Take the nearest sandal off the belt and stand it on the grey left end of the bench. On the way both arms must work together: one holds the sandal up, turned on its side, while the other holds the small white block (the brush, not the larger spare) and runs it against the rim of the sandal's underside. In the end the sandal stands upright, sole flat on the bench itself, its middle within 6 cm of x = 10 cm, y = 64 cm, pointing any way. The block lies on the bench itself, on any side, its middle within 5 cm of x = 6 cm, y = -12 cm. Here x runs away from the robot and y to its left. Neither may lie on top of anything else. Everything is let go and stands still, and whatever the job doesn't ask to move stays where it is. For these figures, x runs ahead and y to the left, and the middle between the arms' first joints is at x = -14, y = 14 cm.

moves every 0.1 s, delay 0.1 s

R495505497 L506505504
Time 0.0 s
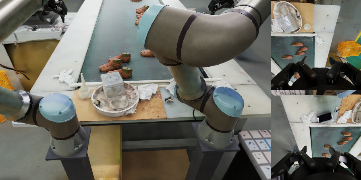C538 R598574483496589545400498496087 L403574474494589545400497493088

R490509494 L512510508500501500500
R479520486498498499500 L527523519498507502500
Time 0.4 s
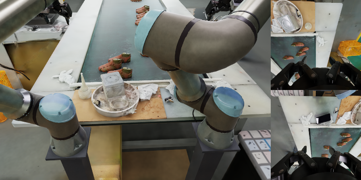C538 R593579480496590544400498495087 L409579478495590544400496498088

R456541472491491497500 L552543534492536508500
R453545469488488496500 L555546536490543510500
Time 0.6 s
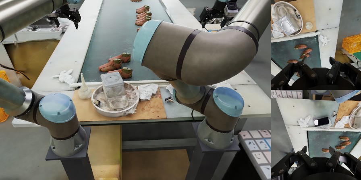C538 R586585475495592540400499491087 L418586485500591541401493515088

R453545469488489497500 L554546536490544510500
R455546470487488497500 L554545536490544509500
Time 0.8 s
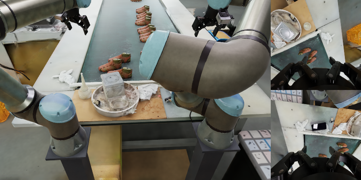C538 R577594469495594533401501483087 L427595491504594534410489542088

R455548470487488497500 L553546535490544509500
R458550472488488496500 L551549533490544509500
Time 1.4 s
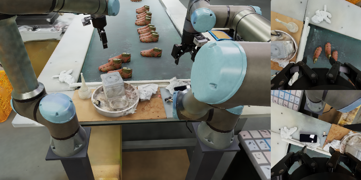C538 R555621453498600509408501462087 L454623510505599509475493597088

R471562481492492498500 L536566524493529506500
R476558484496496498500 L529564521496516503500
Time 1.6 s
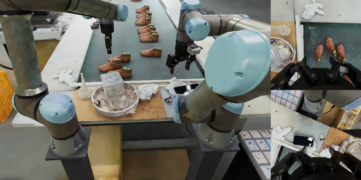C538 R550632449499600502410500456087 L461635515502600502497498600088

R481553487 L526561518499508501500
R488538492 L517545512
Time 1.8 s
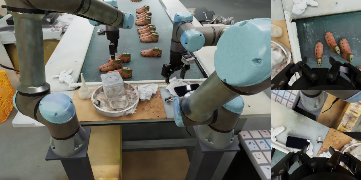C538 R545643446500600500411500454087 L466647519500600500508500600088

R492527495 L512533507
R497512498 L505515502
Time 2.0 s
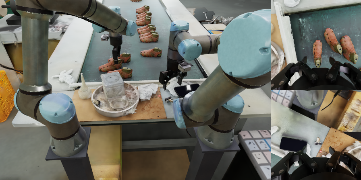C538 R543650445500600500411500454087 L469655521500600500508500600088

R499506499 L502507501
hold
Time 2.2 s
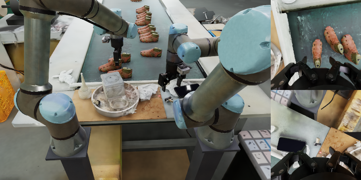C538 R543652444500600500411500454087 L470657522500600500508500600088

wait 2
R499506500 L500508500500501500500
R498512500500499500500 L501516500500503500500
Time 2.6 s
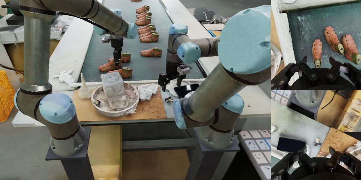C538 R543652444500600500411500454087 L470658522500600500508500600088

R498525500500498500476 L501533499500506500495
R498534500500497500476 L502543499500508501495
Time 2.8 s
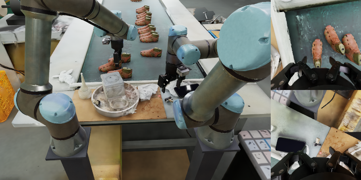C538 R542655444500600500412500453087 L470661522500600500510500599087

R498534499500498500474 L501545499500506501495
R499528499500499500490 L501538499
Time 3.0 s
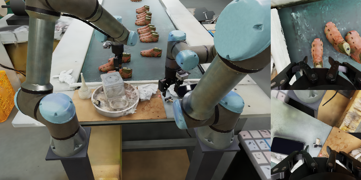C538 R542661444500600500412500452067 L470669522500600500515500599082

R500519500 L500527499
R500516500 L500520499
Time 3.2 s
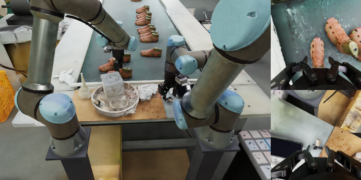C538 R542666444500600500413500451061 L470676522500600500516500599082

R500508500500500500460 L500510500500500500460
R500504499500500500460 L500505500499500500460
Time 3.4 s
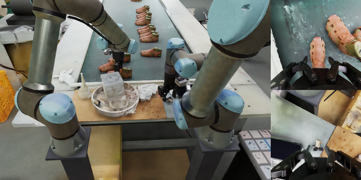C538 R542669444500600500413500451060 L470679522500600500517500599082

R500500500500500500460 L500501500500500500460
R500500500500500500460 L500500500500500500460
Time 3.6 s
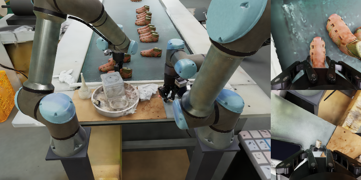C538 R542669444500600500413500451040 L470679521500600500517500599062

R499499500500500500464 L500500500500500500460
R499499500500500500464 L500500500500500500460
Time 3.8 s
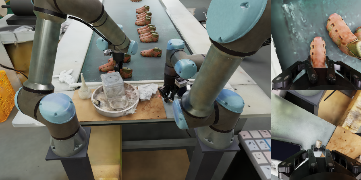C538 R542669444500600500413500451036 L470679521500600500517500599059

R500500500500500500464 L500500500500500500460
R500500501
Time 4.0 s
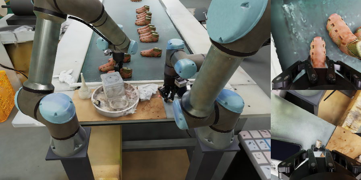C538 R542669444500600500413500451036 L470679521500600500517500599059

hold
hold
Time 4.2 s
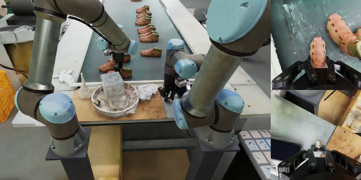C538 R542669444500600500413500451036 L470679521500600500517500599059

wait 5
R500493500 L500491501
R500487501 L500483502
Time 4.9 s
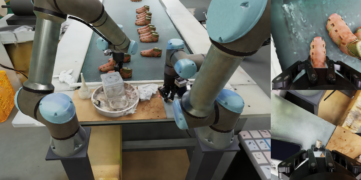C538 R542669444500600500413500451036 L470679521500600500517500599059

R500471504 L500462504499500500490
R500461505 L500448506499499499490
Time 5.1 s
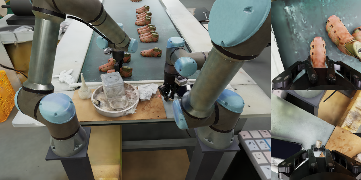C538 R542666444501600500413500451036 L470676522499600499517501599059

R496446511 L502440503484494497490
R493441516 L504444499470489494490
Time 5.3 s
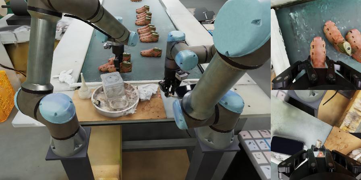C538 R542658445500600500413500451036 L470666522500600497516503599056

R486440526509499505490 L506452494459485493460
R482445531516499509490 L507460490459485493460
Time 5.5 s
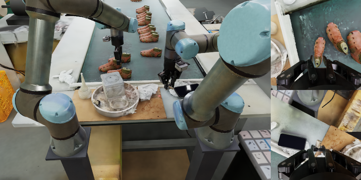C538 R540647449500600501413500451036 L471656522506597476509523597037

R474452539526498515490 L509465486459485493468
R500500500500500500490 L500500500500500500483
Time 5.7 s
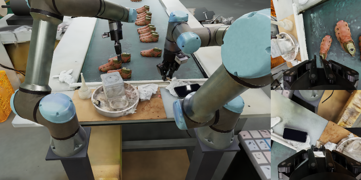C538 R536637455493599512413500450036 L473649520514587453502548588010

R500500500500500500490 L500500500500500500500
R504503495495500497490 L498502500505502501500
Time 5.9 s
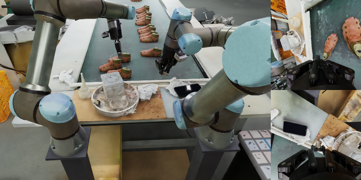C538 R535637456491598515413500450036 L473648520516584449501552585000

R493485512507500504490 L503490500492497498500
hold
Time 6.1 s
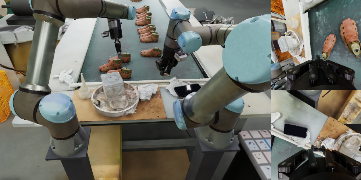C538 R535635457491598516413500450036 L473647520516584448500553585000

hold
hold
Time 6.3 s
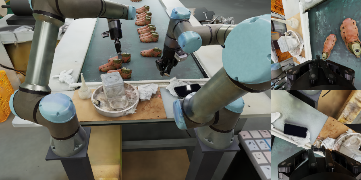C538 R535635457490598516413500450036 L473647520517584448500553585000

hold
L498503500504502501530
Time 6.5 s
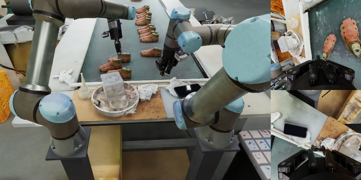C538 R535635457490598516413500450036 L473647520516584448500553585000

L497507501509504501530
L495510502520510503540
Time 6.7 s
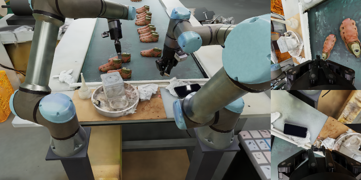C538 R535635457490598516413500450036 L473648520515585450501551586007

L495511503528515503540
L494512503534518504540
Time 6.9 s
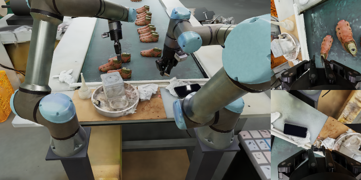C538 R535635457490598516413500450036 L472650520510591460506539592031

L495511504534518504540
L495511503525513503539
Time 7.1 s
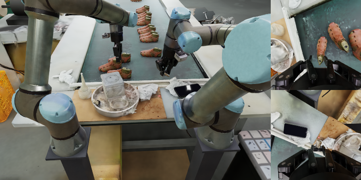C538 R535635457490598516413500450036 L471653521504598480516519597055

L495510502516509502527
L497507501506503500515
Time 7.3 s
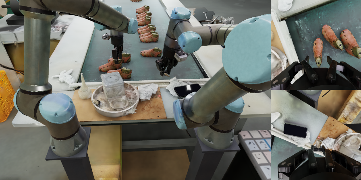C538 R535635457490598516413500450036 L470655522500600496524504597079

L499502500503501500500
hold
